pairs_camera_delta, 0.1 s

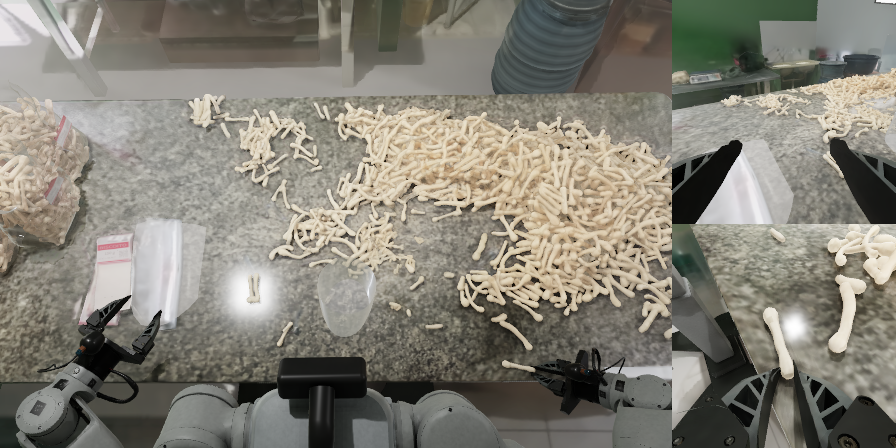R 479 355 1132, -60 1 80, 49 -79 38, 17. L -415 176 1002, 39 -68 61, 91 37 -17, 82. Camera 1195, -2 -44 -90

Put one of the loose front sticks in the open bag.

R: position x=+1 y=-2 z=+0 rotation rx=+0.5 ry=+0.0 rz=-0.1 grip=-6
